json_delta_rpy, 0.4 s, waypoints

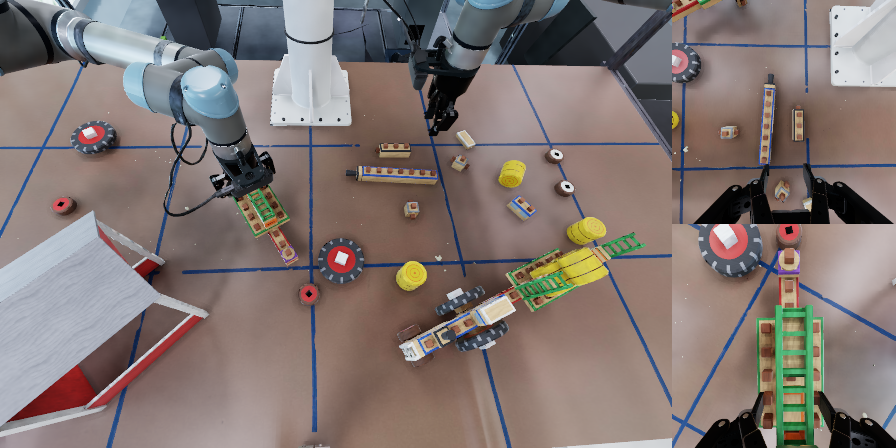R 415 -159 81, 0 0 -100, 49 -87 0, 78. L 283 308 171, 0 0 -100, -100 2 0, 55. Camera 803 5 700, -42 7 -90, 6 100 5

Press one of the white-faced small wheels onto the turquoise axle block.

{"right": {"position": {"x": -0.1, "y": -0.1, "z": 1.0}, "rotation": {"roll": -0.1, "pitch": 0.1, "yaw": -0.1}, "grip": 0.78}, "left": {"position": {"x": 0.0, "y": 0.1, "z": 0.2}, "rotation": {"roll": 0.0, "pitch": 0.0, "yaw": 0.1}, "grip": 0.64}}
